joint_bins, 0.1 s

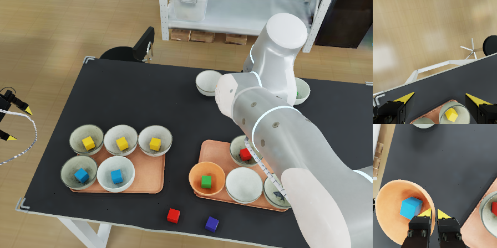R joints 54 -68 -49 81 12 42 81, 774 -102 130, 26 13 -96, -87 -41 -29, 5. L joints -45 -21 74 99 11 42 -51, 562 553 174, 25 -7 -97, 93 -25 26, 84. Camera 89 -15 940, 57 7 -82, 13 -99 0

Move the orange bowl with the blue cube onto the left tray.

137 130 130 140 129 134 132 0 128 128 128 128 128 128 128 254
